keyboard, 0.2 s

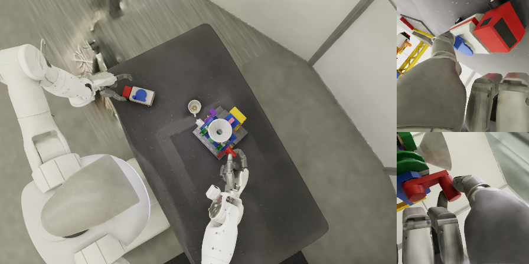R 119 1000 82, -33 -36 87, -52 -70 -49, 16, tips -45 -86 192, -43 -107 192, -23 -77 97, -4 -81 91, 15 -88 82. L -345 1239 398, 54 83 -16, 27 1 96, 85, tips -56 51 200, -56 151 198, -21 75 100, -1 76 94, 18 83 84. Camera 1322, 0 99 16, 100 0 0

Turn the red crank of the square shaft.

R> a3 s3 x7 L> z3
